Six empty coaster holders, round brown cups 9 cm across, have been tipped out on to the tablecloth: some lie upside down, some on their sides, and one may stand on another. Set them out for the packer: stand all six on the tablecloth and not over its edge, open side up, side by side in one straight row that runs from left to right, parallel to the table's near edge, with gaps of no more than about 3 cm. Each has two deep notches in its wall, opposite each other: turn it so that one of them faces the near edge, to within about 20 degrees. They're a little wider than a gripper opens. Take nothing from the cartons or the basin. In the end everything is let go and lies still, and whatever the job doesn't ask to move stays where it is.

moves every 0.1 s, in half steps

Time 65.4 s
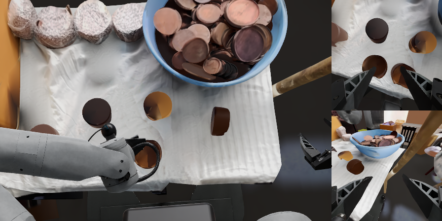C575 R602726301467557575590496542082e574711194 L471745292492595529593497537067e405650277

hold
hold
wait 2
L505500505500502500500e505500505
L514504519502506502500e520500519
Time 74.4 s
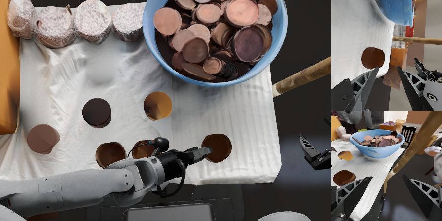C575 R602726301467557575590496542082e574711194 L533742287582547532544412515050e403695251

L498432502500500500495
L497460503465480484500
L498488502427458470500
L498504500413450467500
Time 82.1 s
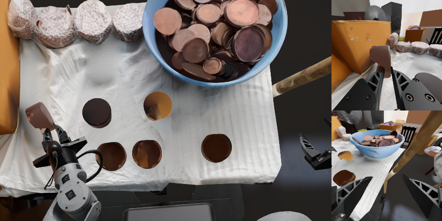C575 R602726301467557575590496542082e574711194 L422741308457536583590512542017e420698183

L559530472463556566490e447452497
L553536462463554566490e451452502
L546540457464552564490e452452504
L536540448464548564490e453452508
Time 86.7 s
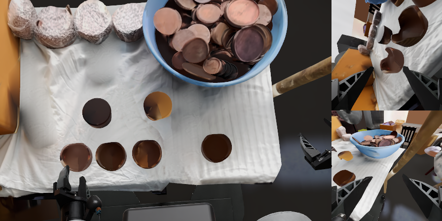C575 R602726301467557575590496542082e574711194 L436754276481547586549581466079e406671177

L491500496521448412500
L491498496521448412500
L491500496519446412500
L495500497519448412500
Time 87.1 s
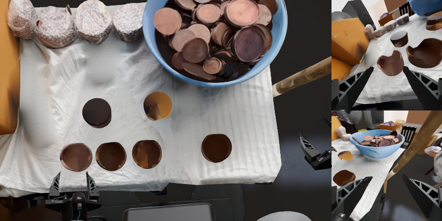C575 R602726301467557575590496542082e574711194 L435754276480548586594533504079e415671169

L496498499521448411500e521502486
L496500499513470450500e502500498
L500500500503494488500
hold
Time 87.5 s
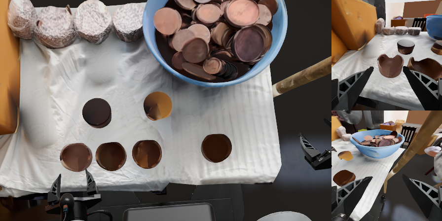C575 R602726301467557575590496542082e574711194 L435754276479547586597502523079e418671167

hold
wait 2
L494492507505500503500e505502497
L476474526516504512500e516504491
L452452541528510522500e530508484
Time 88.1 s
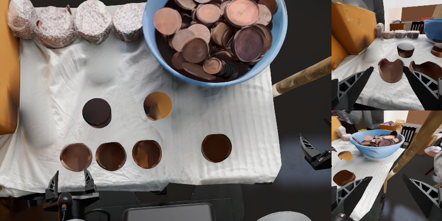C575 R602726301467557575590496542082e574711194 L432750279480539590598505519079e420672166

L433434545536516534500e545510479
L425430533533522546500e556512475
L425438514527524555500e565514475
L429456489518526559500e571514476
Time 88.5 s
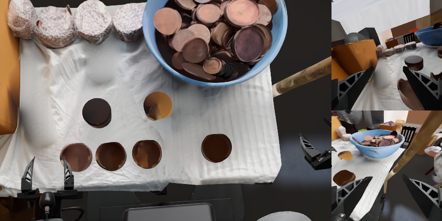C575 R602726301467557575590496542082e574711194 L421736285490513599594535505079e430674162

L436482464504526558500e570512480
L440508444492522556500e567510484
L448524436486518548500e560508488
L458530440482512535500e547506492
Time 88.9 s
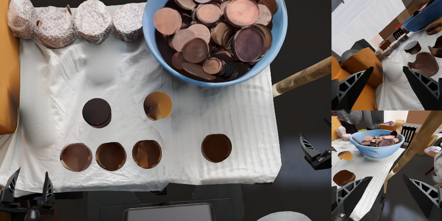C575 R602726301467557575590496542082e574711194 L411737274503517598575565486079e442676159

L470522457488506520500e529504496
L486508481496502507500e513502499
L495502495
hold
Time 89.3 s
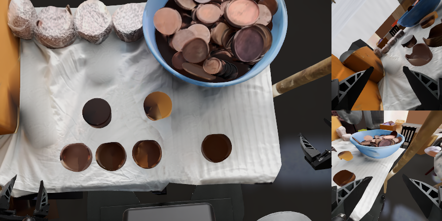C575 R602726301467557575591496542082e574711194 L409739271504521598570569483079e445676158

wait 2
R498500502e500500500
R492498509503502503500e498500500
R484498519507502506500e494500499
R474498527508502510500e492502498
R466498536509504514500e490502498
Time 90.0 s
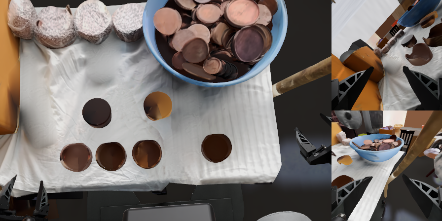C575 R599725306466551579592499540082e573712194 L409739271504521598570569483079e445676158

R459496540511506517500e487502495
R452496543512508519500e483500492
R448496544511510525500e481500492
R443498545510512529500e479502493
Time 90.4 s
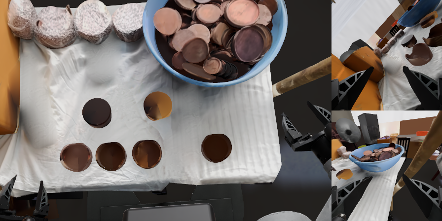C575 R590723315466538586594510533082e570712193 L409739271504521598570569483079e445676158

R441500545508514530500e477502493
R438504540505516534500e475500491
R437508537502518537500e475500491
R434516533497518540500e473500492
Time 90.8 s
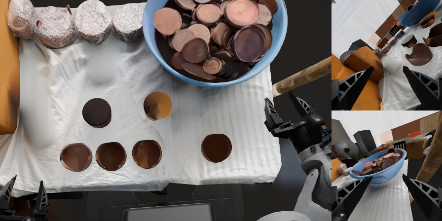C575 R579724324470527591592532521082e565712192 L409739271504521598570569483079e445676158

R429524526493518543500e473500492
R424530520486516544500e473498492
R419538513482514543500e473498492
R413540506479514542500e473498492
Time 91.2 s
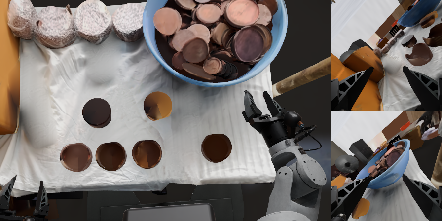C575 R565731328474528592580561504082e559712190 L409739271504521598570569483079e445676158

R405546496474512544500e472496490
R396544490473506541500e473496492
R391546483471502539500e473496492
R387540473470500536500e475496493
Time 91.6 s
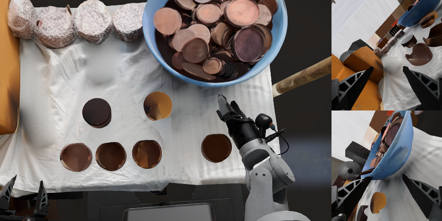C575 R545740325469539587559580485082e554711189 L409739271504521598570569483079e445676158

R384536467468498534500e475494493
R385526463471494531500e477494493
R390520460472492527500e479494493
R399514458474492525500e481494494
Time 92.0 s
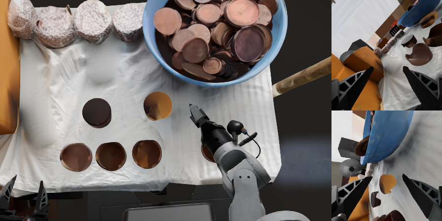C575 R523746317458549576542585469082e550710188 L409739271504521598570569483079e445676158

R408506460479490522500e483496494
R422504463482490517500e486496497
R437500470485492513500e488498497
R452498477488494510500e492498498
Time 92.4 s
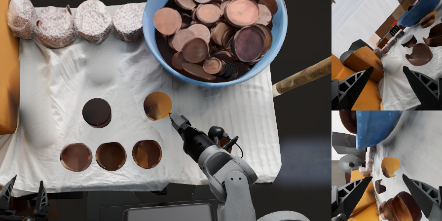C575 R509748311448553567535585460082e547709187 L409739271504521598570569483079e445676158

R472496486495496505500e494498499
R489496496e498498500
hold
hold
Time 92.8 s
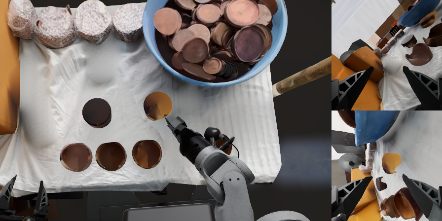C575 R507747309446553566534585459082e547709187 L409739271504521598570569483079e445676158

hold
hold
R493508505500500500464
R489516512500500500464
R486520517498500502477
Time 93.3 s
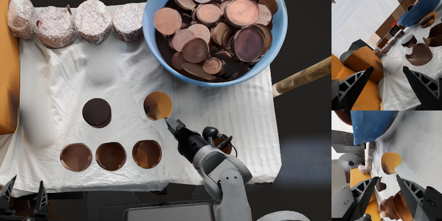C575 R505749311446553565534585459049e546710188 L409739271504521598570569483079e445676158

R486520519500500502495
R486516515
R487518514
R486518515
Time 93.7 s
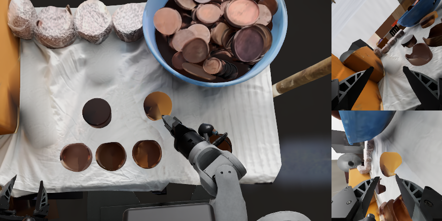C575 R503753314446553565533585459046e546712191 L409739271504521598570569483079e445676158

R486520517
R486520517
R486516515
R486514517
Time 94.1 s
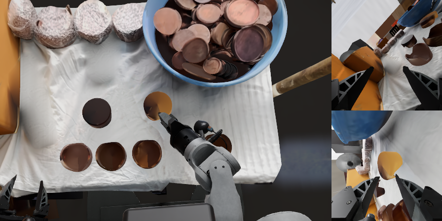C575 R500757317446553565533585459046e545714195 L409739271504521598570569483079e445676158

R486514519
R483516521
R483516521
R486512517
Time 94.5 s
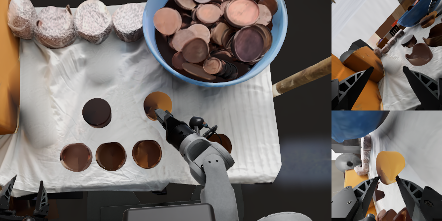C575 R497760320446553565533585459046e544716199 L409739271504521598570569483079e445676158

R489506512e507510516
R492506510e509508514
R494500507498498500483
R497490505498500500483
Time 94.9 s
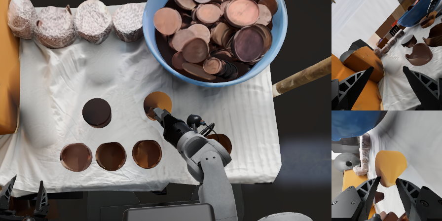C575 R496761322446554565534584458036e544717201 L409739271504521598570569483079e445676158

R496480509502500500485
R492480509502500500492
R489478512500500500491
R489478514500500500493
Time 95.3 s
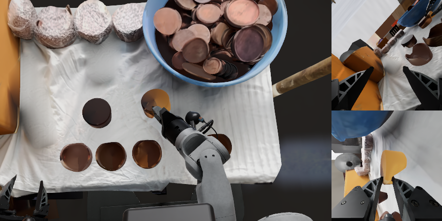C575 R494757324446553565534585459023e543718202 L409739271504521598570569483079e445676158

R494484511500500500476e517508514 Le502500500
R492486510500500500478e519508514
R491490512500498498483
R494492511500500500483e507506514 Le500500500
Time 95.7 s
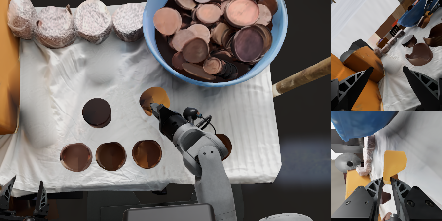C575 R493754326446553565534585459017e544719205 L409739271504520598570569483079e445676158

R496464499500500500483
R500438490
R497446495e507500497 Le500500500
R499462475
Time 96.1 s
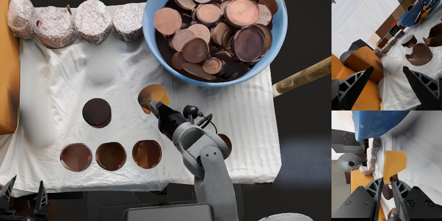C575 R492746324446554565534584458017e545719204 L409739271504521598570569483079e445676158

R503464449
R500472463e519488467 Le500500500
R502472462
R502482474e525492481 Le500500500
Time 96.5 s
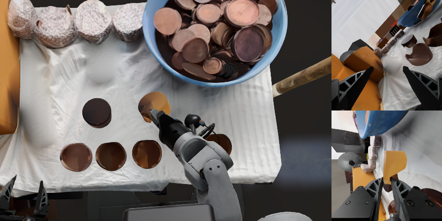C575 R493740316446554565534584458017e549716198 L409739271504521598570569483079e445676158

R500470463
R500482473
R499488487
hold
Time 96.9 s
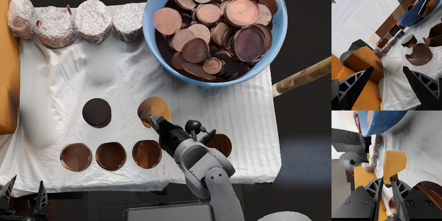C575 R493738312446554565534584459017e553715195 L409739271504521598570569483079e445676158

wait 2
R500498500525476471490
R500500500550452441490
R498496502560442433490
R496496501558442433490
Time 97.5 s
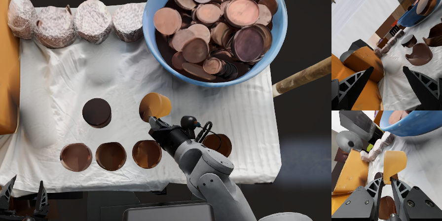C575 R493738312446553565572569503017e570716203 L409739271504521598570569483079e445676158

R496498499558442431490
R496498499558442431490
R496498499558442431490
R496498501558442431490
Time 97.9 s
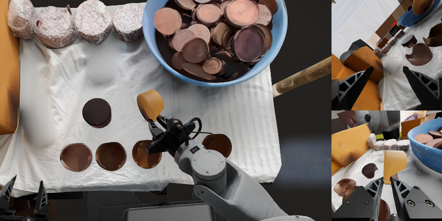C575 R493738312446553565582515555017e591713222 L409739271504521598570569483079e445676158

R496498501558442431490
R498498502558442431490
R498498502558442431490
R500498502558442431490
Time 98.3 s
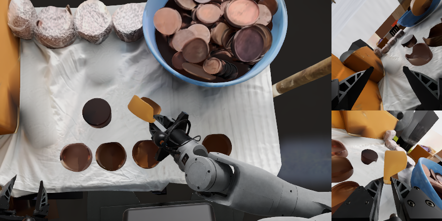C575 R493738312446553565544452576017e603703243 L409739271504521598570569483079e445676158

R500498502558442431490
R501498504558444429490
R501498504536468459490
R499496504510490490490
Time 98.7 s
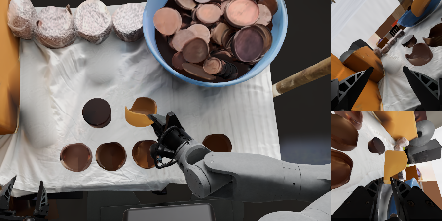C575 R493738312446553565498422563018e607693257 L409739271504521598570569483079e445676158

hold
R501498504
hold
hold
Re498502500
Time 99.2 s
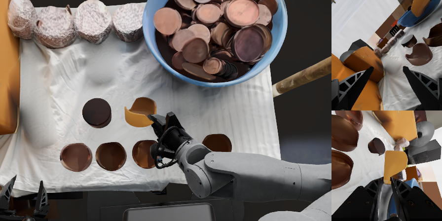C575 R493737312446553565498422563018e607693257 L409739271504521598570569483079e445676158

R500498502502504502490e497508493
R500496500501506504490e496516483
R500496498500508508490e496522472
R504494501502512511490e494528462
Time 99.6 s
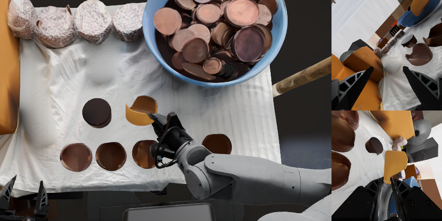C575 R493737313447550568504421562018e606696253 L409739271504521598570569483079e445676158

R508496500502516511490e492532453
R518498502500520510490e490534443
R530502502500524510490e490532432
R542506503500528508490e490530422
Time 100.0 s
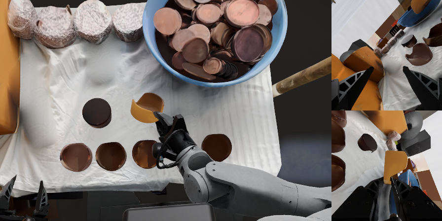C575 R498736314454546576518421559018e605702242 L409739271504521598570569483079e445676158

R555512500499530506490e490524414
R570518499500532502490e492516406
R587524494500534498490e491508400
R601532487497536493490e491498398
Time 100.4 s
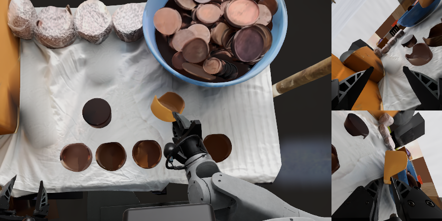C575 R513739314472545585531420552017e603704224 L409739271504521598570569483079e445676158

R611536477496536489490e491488398
R619536469497536487490e491478398
R625536460496534483490e491468400
R629534452495532476490e492460406
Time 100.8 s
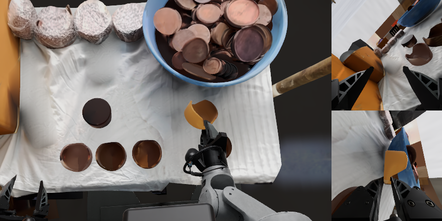C575 R537746308498548588534418546017e601699205 L409739271504521598570569483079e445676158

R626528447495528474490e492454414
R619522444495524474490e492448423
R611514442495520474490e494446433
R600508444495518474490e494448443
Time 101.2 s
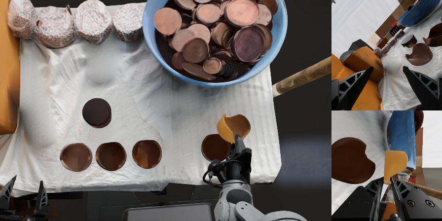C575 R559750298520548585525413543017e600690190 L409739271504521598570569483079e445676158

R585504449495514476490e494454454
R567500457496510481490e495460464
R550498468497506485490e497468475
R531498480498504491490e497480485
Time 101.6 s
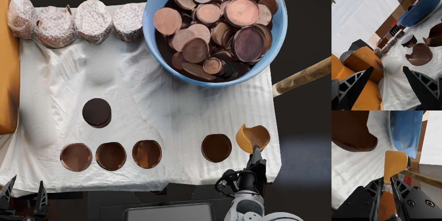C575 R571750290531548582518412544017e599683184 L409739271504521598570569483079e445676158

R514498491e497492493
R505496497
R502496500
R502496500
R502496498
R502498498
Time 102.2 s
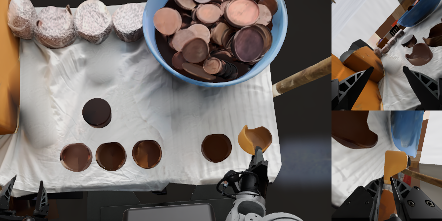C575 R572750290531547582517412544017e599682183 L409739271504521598570569483079e445676158

hold
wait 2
R504512501500498498490
R506522501501494496490
R505530503499494496490
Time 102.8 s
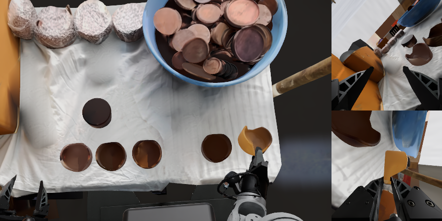C575 R573752290531547583515412544017e599683183 L409739271504521598570569483079e445676158

R505530503499494496490e471510481
R505530503498492498490e466510476
R513532499497496495490
R508520500
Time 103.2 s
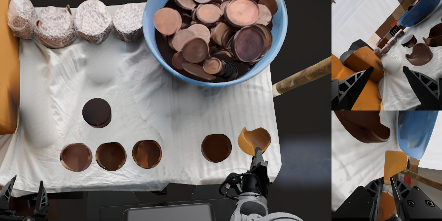C575 R574758290528547584510412546017e595684180 L409739271504521598570569483079e445676158

R500512502
R496512499e473508484
R498508500500500502540e473506482
R504506499500502502540
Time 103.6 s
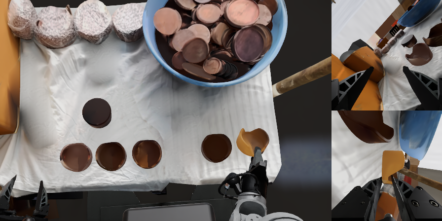C575 R574759291528546584510412545034e591686179 L409739271504521598570569483079e445676158

R502502500500500500540
R500502498500500500523
R500502498500500500509
hold
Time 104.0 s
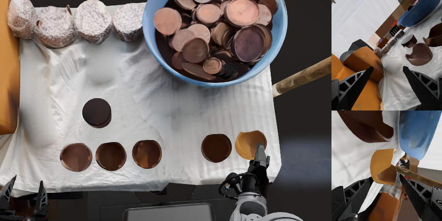C575 R574759291528546584510411545067e591685179 L409739271504521598570569483079e445676158

hold
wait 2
R494500489
R491500477
R488502471
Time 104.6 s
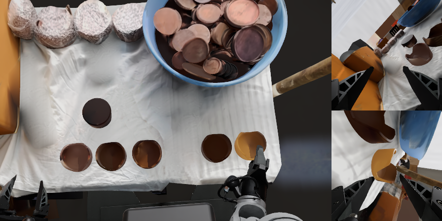C575 R573760288528546584510411545067e590684177 L409739271504521598570569483079e445676158

R491502474e476484476
R489482473e480472471
R494462470
R496454483
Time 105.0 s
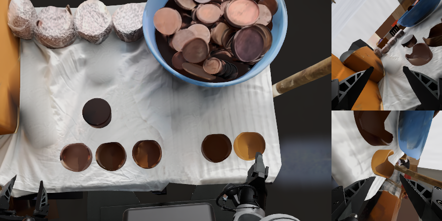C575 R571755283528546584510412545067e588678173 L409739271504521598570569483079e445676158

R499458496
R500456502500500500479
R498452500500500500479e493466484
R498468500512520537488e450474465
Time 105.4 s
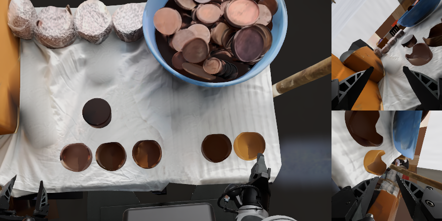C575 R571747282527547584516412544048e587673170 L409739271504521598570569483079e445676158

R502490498525542575500
R508496500528550586500
R508498500528550586500
R506498499516530549500
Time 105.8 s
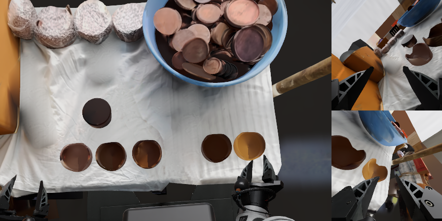C575 R571746282527547584573433514047e572671163 L409739271504521598570569483079e445676158

R506498499504510511500
hold
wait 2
R492498507502498500500e502504502
R475500519503492503500e503516505
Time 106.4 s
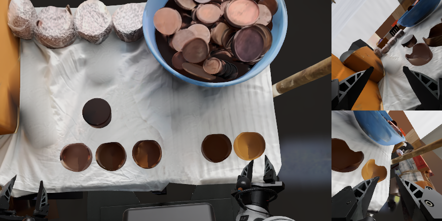C575 R570746283527547584575435512047e570672163 L409739271504521598570569483079e445676158

R447502538507484508500e506534511
R419502554512476513500e508552520
R393496569515470516500e508566528
R370490578515462514500e510578539
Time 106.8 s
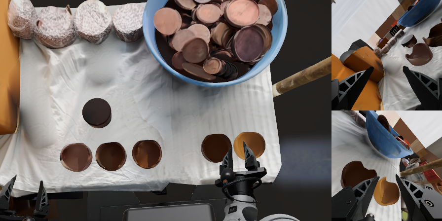C575 R553746294507542591577440521047e572683168 L409739271504521598570569483079e445676158

R351480582518454512500e511586552
R336470579522448511500e513590562
R325462571523444507500e513592574
R321460560524438501500e513590589
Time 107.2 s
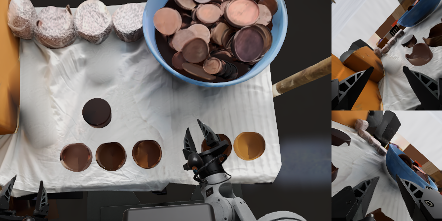C575 R519740309469528591569440542047e574700181 L409739271504521598570569483079e445676158

R320456545526436493500e515584599
R330462531526436485500e515576610
R339470514527434479500e513566618
R361482507529436471500e513554621
